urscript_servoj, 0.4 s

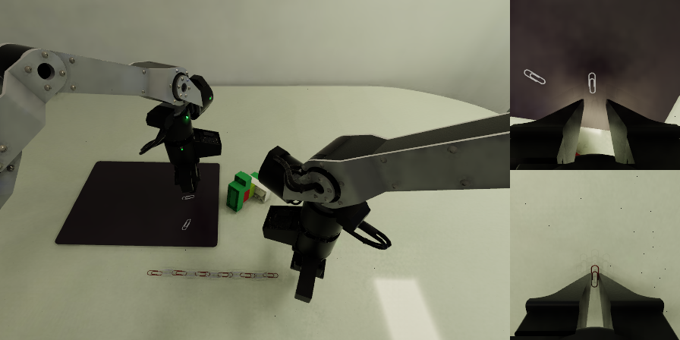R joints 43 102 59 -47 0 -28, 211 -88 37, -1 0 -100, -95 31 1, 8. L joints -20 128 98 -61 0 55, 393 145 42, -1 0 -100, 97 25 -1, 25. Camera 29 3 469, 69 0 -72, 1 -100 1
servoj([0.7581, 1.7888, 1.0336, -0.8151, -0.0081, -0.4828]) # right
rq_move(233) # right
servoj([-0.3530, 2.2260, 1.7089, -1.0645, -0.0006, 0.9567]) # left
rq_move(182) # left

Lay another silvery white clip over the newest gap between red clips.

servoj([0.7624, 1.7760, 1.0284, -0.8085, -0.0081, -0.4862]) # right
rq_move(245) # right
servoj([-0.3504, 2.2267, 1.7108, -1.0630, -0.0006, 0.9614]) # left
rq_move(174) # left
